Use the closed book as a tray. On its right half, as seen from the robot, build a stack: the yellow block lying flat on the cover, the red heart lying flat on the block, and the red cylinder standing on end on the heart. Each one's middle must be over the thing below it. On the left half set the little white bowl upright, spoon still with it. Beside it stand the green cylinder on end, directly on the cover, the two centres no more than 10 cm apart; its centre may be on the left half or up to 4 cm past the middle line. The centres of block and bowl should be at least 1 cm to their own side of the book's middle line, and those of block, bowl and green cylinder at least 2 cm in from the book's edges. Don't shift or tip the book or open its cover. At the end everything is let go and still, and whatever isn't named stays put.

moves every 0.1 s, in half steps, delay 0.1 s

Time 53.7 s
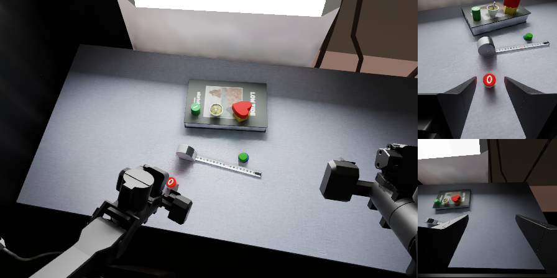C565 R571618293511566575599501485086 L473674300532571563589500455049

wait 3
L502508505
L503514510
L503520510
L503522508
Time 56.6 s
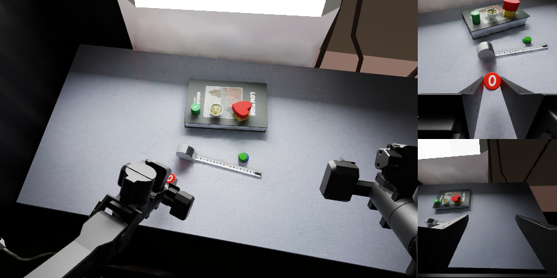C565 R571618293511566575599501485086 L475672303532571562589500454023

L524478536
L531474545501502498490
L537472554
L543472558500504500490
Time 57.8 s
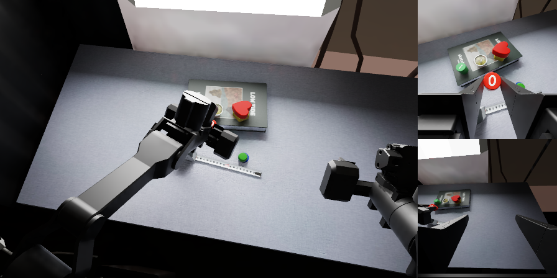C565 R571618293511566575599501485086 L503659337535571561586500450023

L558492554
L553496550500504500490
L549498544
L544502535502504501490
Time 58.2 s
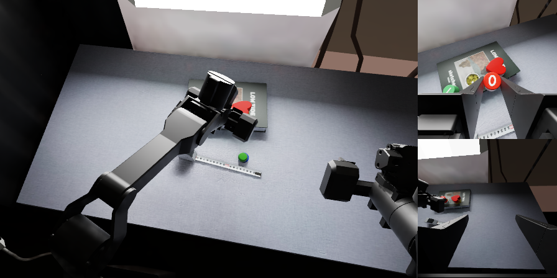C565 R571618293511566575599501485086 L514659347537571560585500448023

L540504529
L533504524
L525504519
L518502514
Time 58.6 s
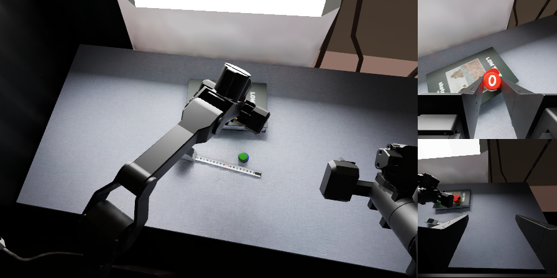C565 R571618293511566575599501485086 L522660353538571560584501446023

L510500508
L506500502
hold
hold
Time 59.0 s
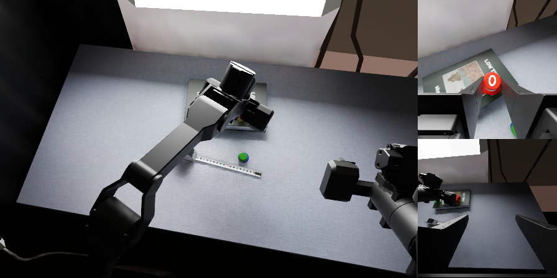C565 R571618293511566575599501485086 L524661354538571560584501446023

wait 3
L501502503
L501506503
L501510503
L502508501
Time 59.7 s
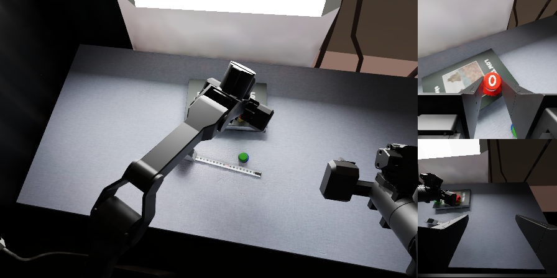C565 R571618293511566575599501485086 L524661354538571560584501446023

L504508501
L504508501
L501508503
L499508502
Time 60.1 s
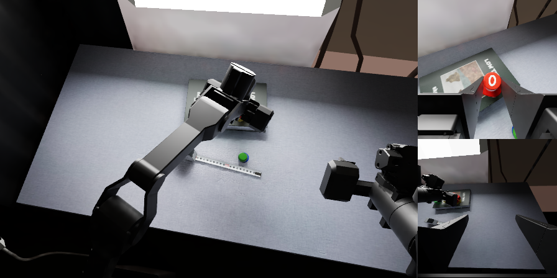C565 R571618293511566575599501485086 L524663355538571560584501446023

L502510501
L500510500
L501510498
L501512498
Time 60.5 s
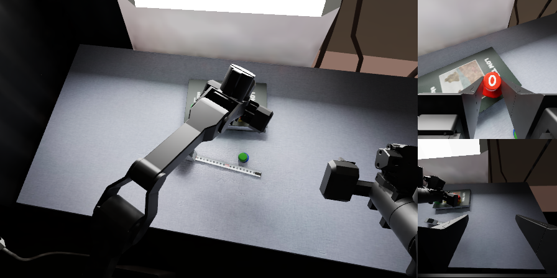C565 R571618293511566575599501485086 L524664355538571560584501446023

L500508500
L500500500
L500500500
hold
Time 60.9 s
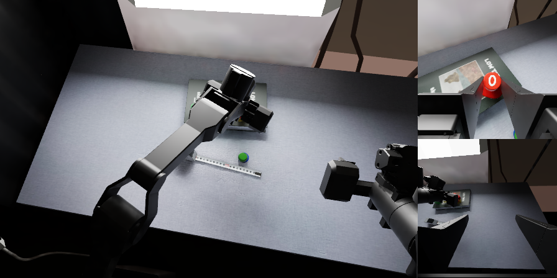C565 R571618293511566575599501485086 L525664355538570560584501446023

hold
hold
L500502500501500498520
L500502500501500498520
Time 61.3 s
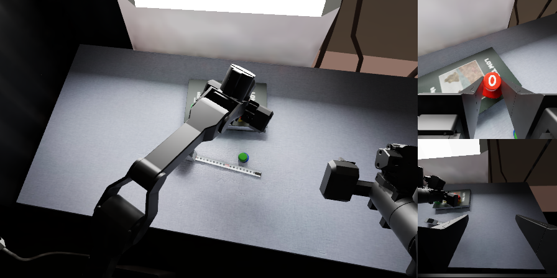C565 R571618293511566575599501485086 L525664355538570560584501446025

L501500498500500500514
hold
hold
hold
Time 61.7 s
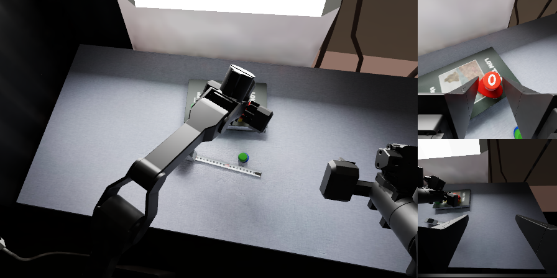C565 R571618293511566575599501485086 L524664355538570560584500446041

hold
L500484500
L498472499
L493440495
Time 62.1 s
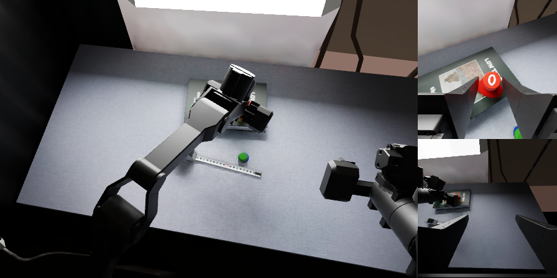C565 R571618293511566575599501485086 L524663355538571560584500446041

L489414491
L463414481501494498500
L446424469503490499500
L433440464503490499539
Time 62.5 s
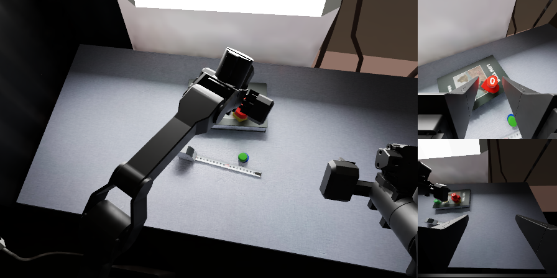C565 R571618293511566575599501485086 L520648353537570561585500448041

L430446461501490498539
L458466476500494500525
L486488492
hold
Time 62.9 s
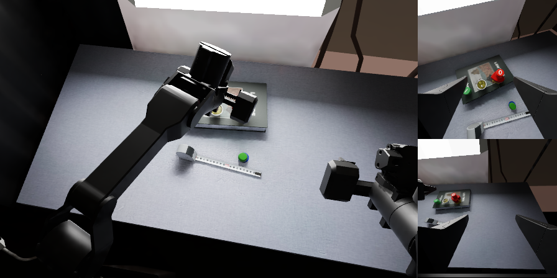C565 R571618293511566575599501485086 L509638347534569564588500453081

hold
hold
hold
hold
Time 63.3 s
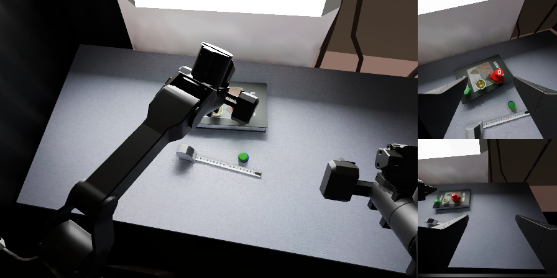C565 R571618293511566575599501485086 L510638347534569564588500453081

hold
hold
hold
hold
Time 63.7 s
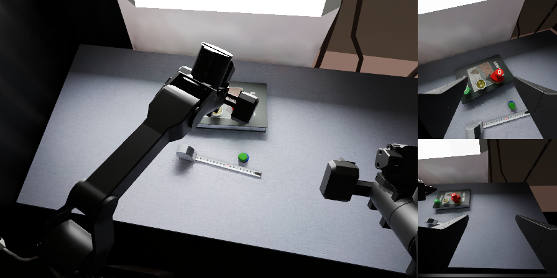C565 R571618293511566575599501485086 L509638347534569564588500453081

hold
hold
hold
hold
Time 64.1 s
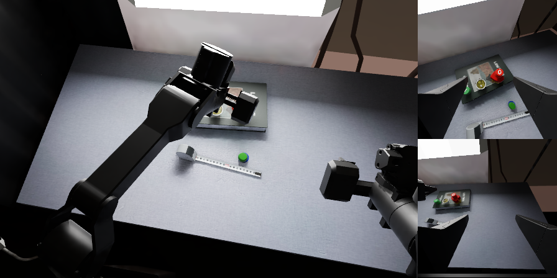C565 R571618293511566575599501485086 L509638347534569564588500453081

hold
hold
hold
hold
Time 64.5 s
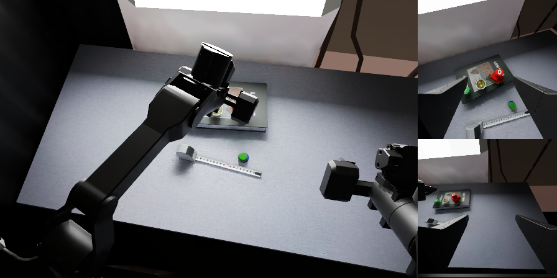C565 R571618293511566575599501485086 L509638347534569564588500453081

done
